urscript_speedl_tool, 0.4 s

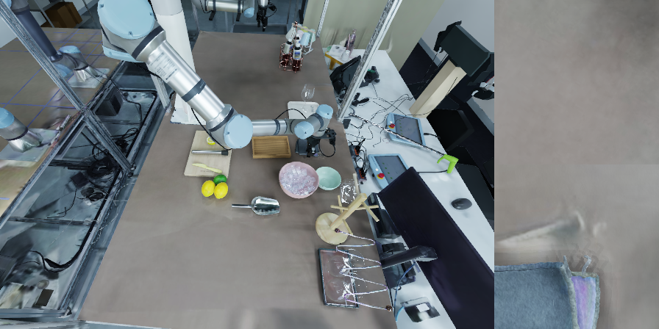R 360 960 760, 0 100 -1, -11 -1 -99, 39. L 124 805 1969, -2 100 -3, 43 -2 -90, 88. Camera 991, 1 82 58, 100 -1 0

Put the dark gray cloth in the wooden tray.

speedl(in_tool([0.000, 0.000, 0.010, 0.00, 0.00, 0.00]), a=5) # right
rq_move(142) # right
speedl(in_tool([0.000, 0.000, 0.000, 0.00, 0.00, 0.00]), a=5) # left
rq_move(0) # left
